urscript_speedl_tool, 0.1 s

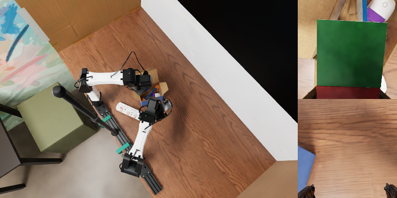R 104 1155 300, 52 78 35, 54 3 -84, 58. L -38 1123 426, 19 97 15, 65 -1 -76, 36. Camera 1349, 1 95 31, 100 -1 0

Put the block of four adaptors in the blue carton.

speedl(in_tool([0.000, 0.000, 0.000, 0.00, 0.00, 0.00]), a=5) # right
rq_move(96) # right
speedl(in_tool([0.014, 0.004, 0.026, 0.00, 0.00, 0.00]), a=5) # left
rq_move(255) # left
